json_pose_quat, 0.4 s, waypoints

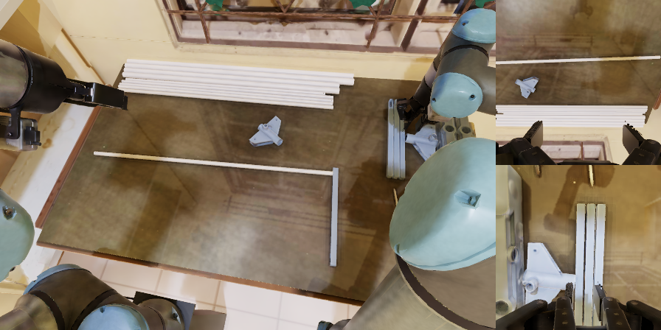R 623 -303 100, 0 0 -100, 1 100 0, 26. L 370 333 428, 49 -1 -87, 1 100 -1, 87. Camera 102 -15 811, 42 17 -89, 19 -98 -9
{"right": {"position": [0.623, -0.303, 0.100], "rotation": [0.002, -0.007, -1.000, 0.002], "gripper": 0.026}, "left": {"position": [0.370, 0.333, 0.428], "rotation": [0.252, 0.004, 0.968, -0.006], "gripper": 0.087}}

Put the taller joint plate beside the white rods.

{"right": {"position": [0.626, -0.378, 0.090], "rotation": [0.002, -0.007, -1.000, 0.003]}}
